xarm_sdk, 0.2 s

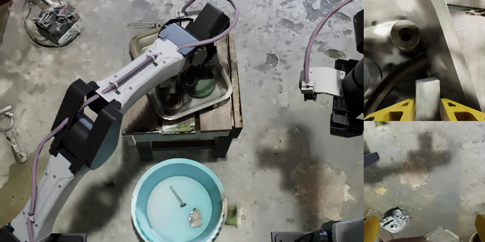R 285 -329 493, -1 -1 -100, 98 -21 -1, 91. L 472 -49 365, 44 -13 -89, 6 -98 17, 20. Camera 16 -4 1201, 32 0 -95, -1 -100 0
right.set_servo_cartesian([284.6, -328.8, 492.7, -179.4, 0.6, 78.2])
right.set_gripper_position(826)
left.set_servo_cartesian([471.7, -49.5, 365.1, 169.1, -25.0, 8.3])
left.set_gripper_position(184)

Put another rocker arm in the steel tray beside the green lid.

right.set_servo_cartesian([284.6, -328.7, 492.7, -179.4, 0.6, 78.2])
right.set_gripper_position(825)
left.set_servo_cartesian([469.2, -50.7, 357.4, 169.7, -24.5, 7.7])
left.set_gripper_position(0)
